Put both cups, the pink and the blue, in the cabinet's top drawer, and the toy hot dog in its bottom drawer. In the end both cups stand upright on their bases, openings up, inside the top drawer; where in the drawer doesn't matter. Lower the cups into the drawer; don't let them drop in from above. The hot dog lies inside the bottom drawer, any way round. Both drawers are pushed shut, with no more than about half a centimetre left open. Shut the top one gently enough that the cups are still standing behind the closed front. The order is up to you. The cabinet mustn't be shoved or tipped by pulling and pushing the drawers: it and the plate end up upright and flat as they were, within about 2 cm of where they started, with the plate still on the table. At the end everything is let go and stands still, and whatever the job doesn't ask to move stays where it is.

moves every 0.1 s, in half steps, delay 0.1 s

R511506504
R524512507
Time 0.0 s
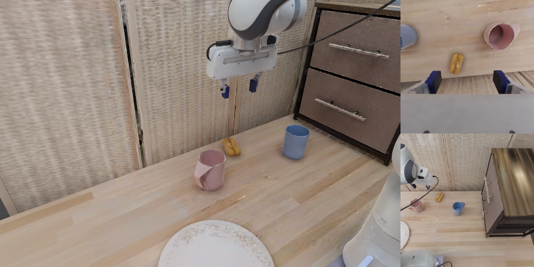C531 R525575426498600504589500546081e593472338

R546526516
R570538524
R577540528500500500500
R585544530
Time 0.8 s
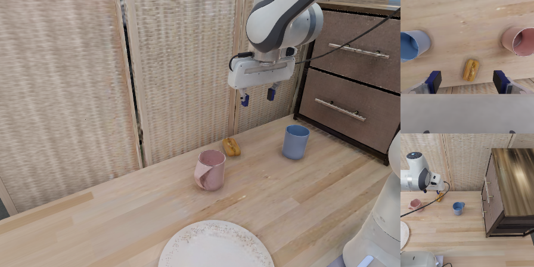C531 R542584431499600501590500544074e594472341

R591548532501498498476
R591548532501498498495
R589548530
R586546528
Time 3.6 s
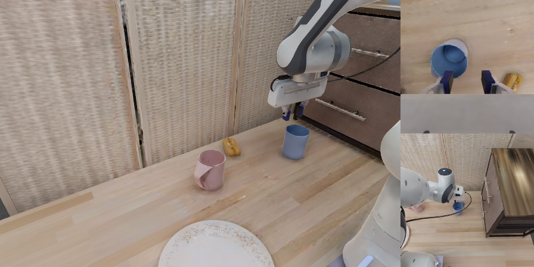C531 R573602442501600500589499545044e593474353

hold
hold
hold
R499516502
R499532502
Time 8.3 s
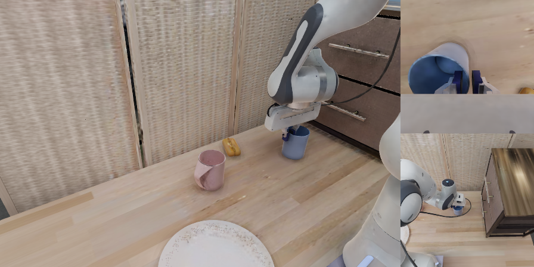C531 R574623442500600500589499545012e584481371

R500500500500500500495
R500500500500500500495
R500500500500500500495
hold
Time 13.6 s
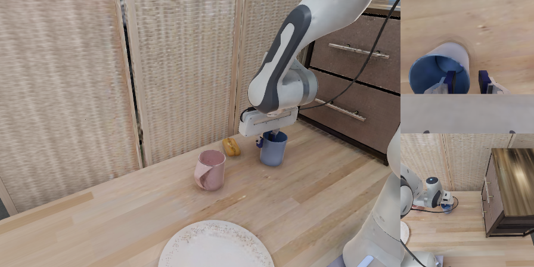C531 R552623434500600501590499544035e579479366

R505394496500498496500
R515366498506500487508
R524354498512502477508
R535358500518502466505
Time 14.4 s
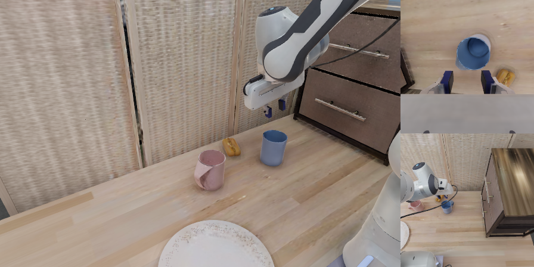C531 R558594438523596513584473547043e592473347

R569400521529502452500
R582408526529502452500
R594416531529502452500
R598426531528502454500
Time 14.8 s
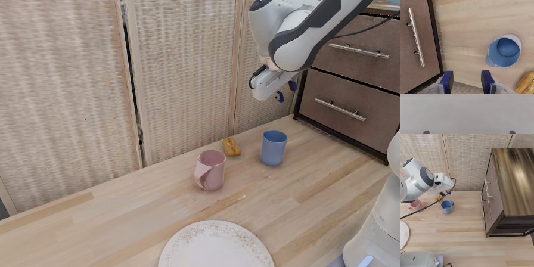C531 R567581442544586527574449543043e595472341

R598436531527502456500
R580448523523502465500
R578452522523502465500
R582452524524502463500
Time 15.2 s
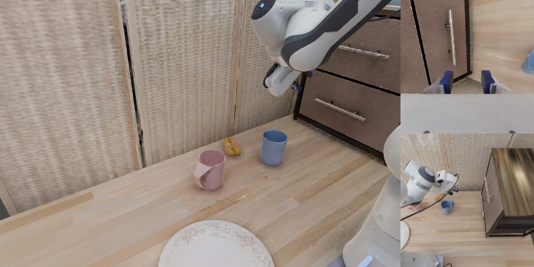C531 R580574448559572536561430537043e596472339

R573456518522502467500
R577456519522502467500
R582456519522500464500
R572462516520500467500
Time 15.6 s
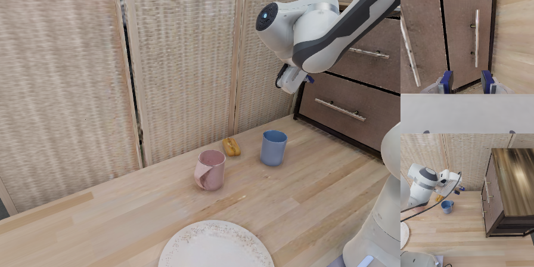C531 R591568453570557543549418530043e596472339

R576462518522500467500
R579460520523500465500
R571464517521500469500
R576466520522500467500
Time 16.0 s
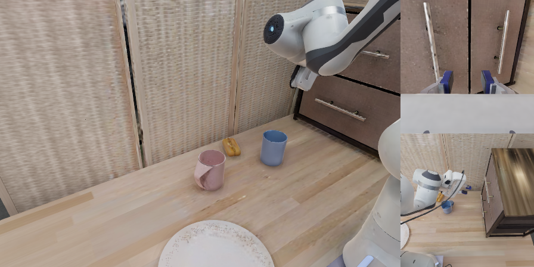C531 R601562457577541549534409523043e596472339

R579464524523500465500
R571468522520500470500
R572474525517502475500
R567478524514502480500
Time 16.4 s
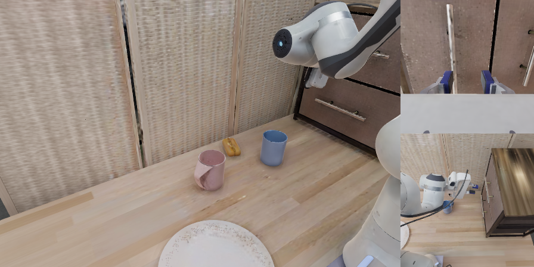C531 R612558461581524553519403515043e596472341

R563480527513502482500
R548484522510502487500
R540488522510502492500
R533490522508502495500
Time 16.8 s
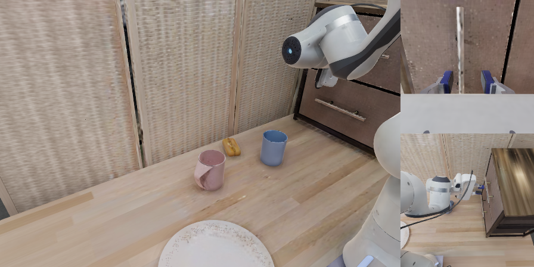C531 R620556464583516554512401511043e596472344

R533492522507502497500
R531492521507502497500
R528494519
R525496517
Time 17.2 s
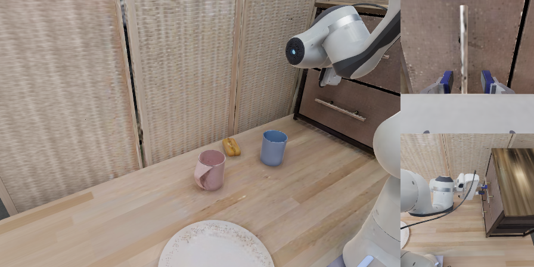C531 R624555466583514553510401510043e596472346

R523498516
R523498516
R523498516
R518498513
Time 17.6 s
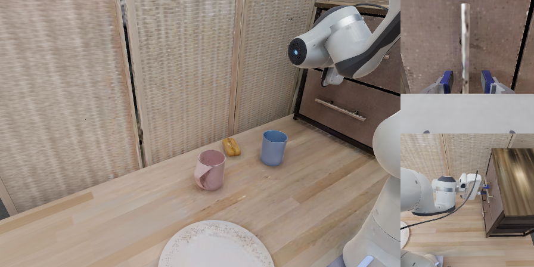C531 R626555468584513553510401510043e596473347

R513498513
R508498510
R506498509
R508498507
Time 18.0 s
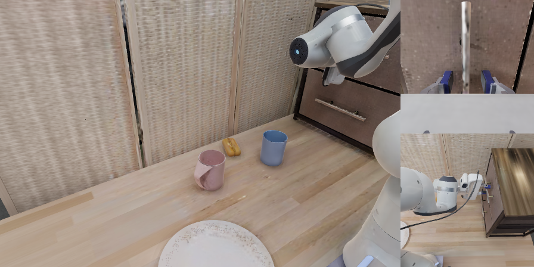C531 R627555468584513553510401510043e596473348

R508498507
R507498504
R503498502
hold
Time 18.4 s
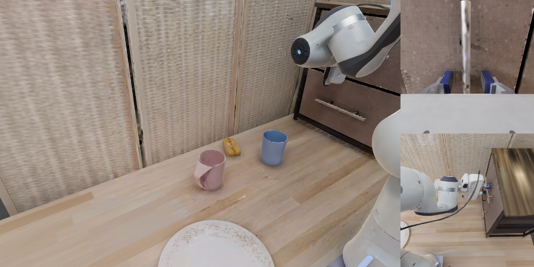C531 R628555469584513553510401508043e596473348

R497498501
R496498500
R496498500
hold
hold
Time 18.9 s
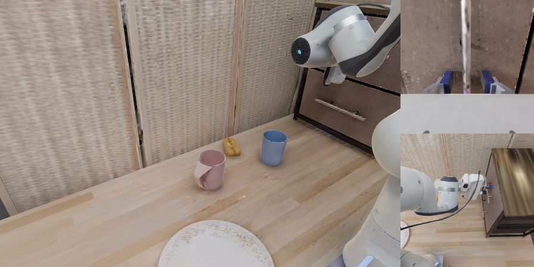C531 R628555469584513553510401508043e596473348

hold
hold
R500500500500500500460
R500500500500500500460
R500500500500500500471
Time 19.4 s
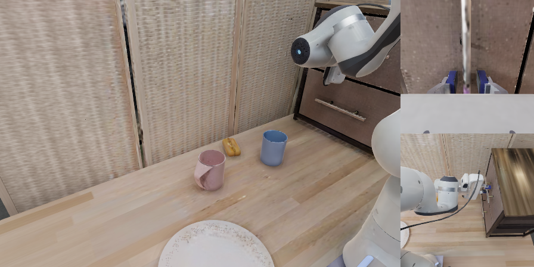C531 R628555469583513554510401508020e596473348

R500502500499500502490
R500502500499500502490
R500502500499500502490
R494502494
R489502491
R469502479
R450502467
R425502450
R405502438
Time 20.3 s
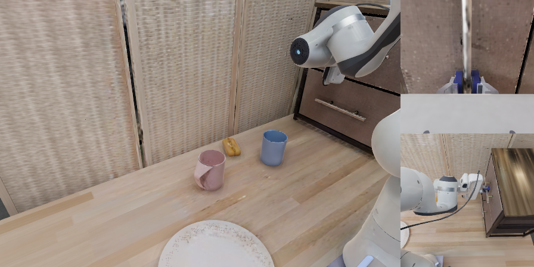C531 R627555468584513553510401508011e596473347

R410502441
R405500438
R404500435
R412500440
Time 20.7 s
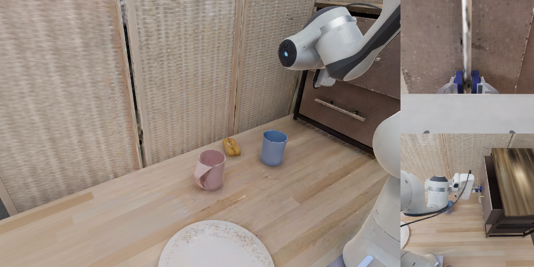C531 R617555462584513553510401508011e595472343

R407500437
R404500435
R414500441
R411500439
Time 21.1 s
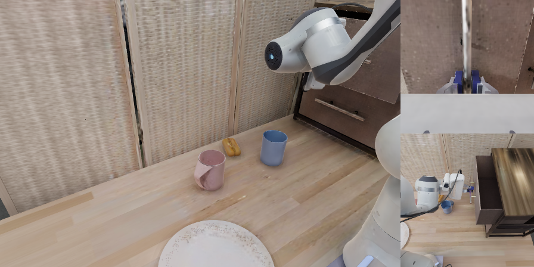C531 R606555455584513553510401508011e594472340

R412500440
R416500442
R423500446
R435500453
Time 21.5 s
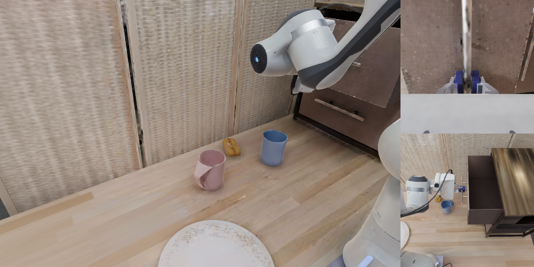C531 R596555449584513553510401508011e593472338

R445500460
R452500464
R457500467
R460500469
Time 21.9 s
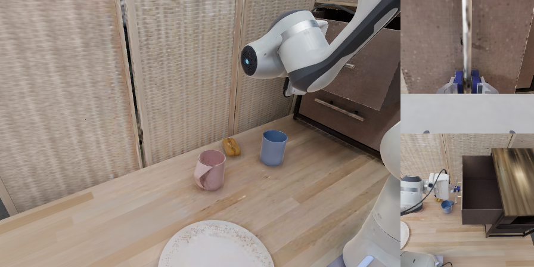C531 R590555445584513553510401508011e592472337

R464500471
R465500472
R465500472
R469500474
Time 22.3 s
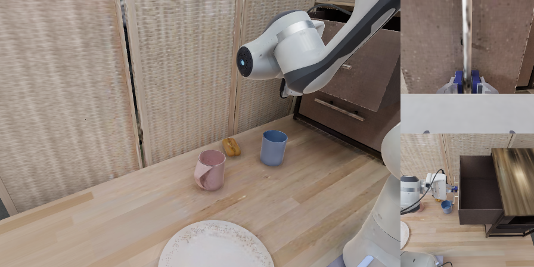C531 R587555444584513553510401508011e592472337

R472500476
R477500479
R481500481
R483500482
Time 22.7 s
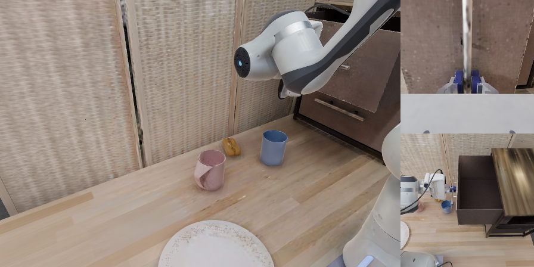C531 R586555443584513553510401508011e592472336

R483500482
R484500483
R491500488
R498500492
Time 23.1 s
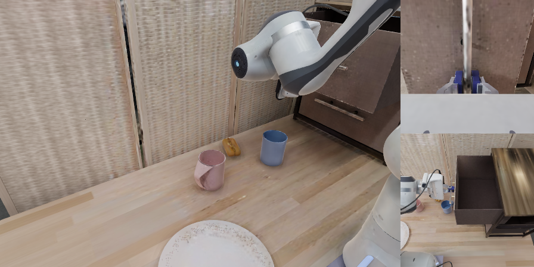C531 R584555441583513554510401509011e592472336

R503500495
R505500496
R505500496
R505500496
R507500497
R507500497
R507500497
R507500497
R507500497
R507500497500500500522
R507500497500500500522
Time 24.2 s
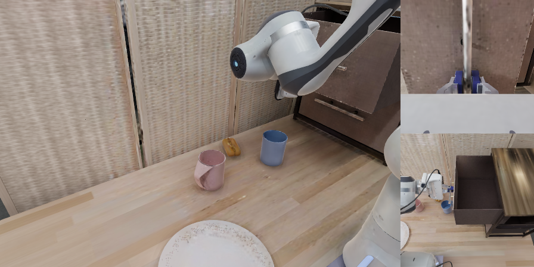C531 R583555441583513554510401508013e592472336

R505500499498500499517
R505498503
R506498506
R506498506
